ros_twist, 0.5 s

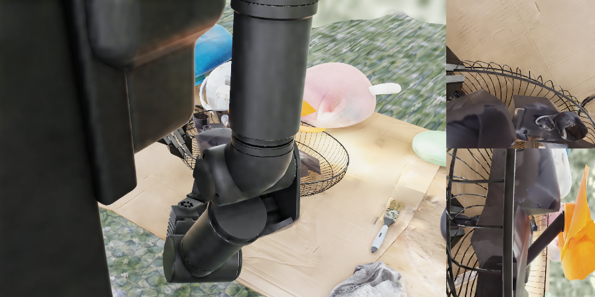R 243 8 18, 93 15 -32, 16 -99 -2, 17. L 205 111 118, 38 -19 -91, 80 -42 42, 5. Camera -496 -546 756, 65 52 -55, 62 -79 0

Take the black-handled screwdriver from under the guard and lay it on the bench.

right_twist: {linear: {x: -0.086, y: -0.012, z: 0.012}, angular: {x: 0.00, y: -0.01, z: 0.09}}
right_gripper: {position: 0.000}
left_twist: {linear: {x: 0.000, y: 0.000, z: 0.000}, angular: {x: 0.00, y: 0.00, z: 0.00}}
left_gripper: {position: 0.000}
